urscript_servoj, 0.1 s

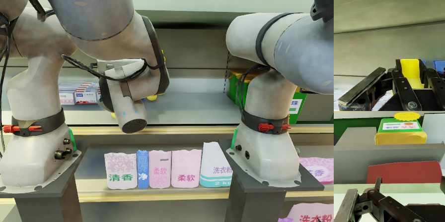R joints -16 -93 -34 -155 -23 95 -27, 141 -517 411, 50 -2 -86, 1 100 -1, 88. L joints 15 -54 -121 -167 50 117 15, 290 152 225, 90 29 34, 31 -95 -1, 29. Camera -533 0 369, 92 -6 -38, -5 -100 2
servoj([-0.2708, -1.6187, -0.5888, -2.7101, -0.4026, 1.6548, -0.4779]) # right
rq_move(0) # right
servoj([0.2703, -0.9507, -2.1083, -2.9145, 0.8776, 2.0413, 0.2685]) # left
rq_move(172) # left

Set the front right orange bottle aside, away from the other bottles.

servoj([0.2874, -0.9476, -2.1255, -2.8984, 0.8480, 2.0250, 0.2638]) # left
rq_move(255) # left
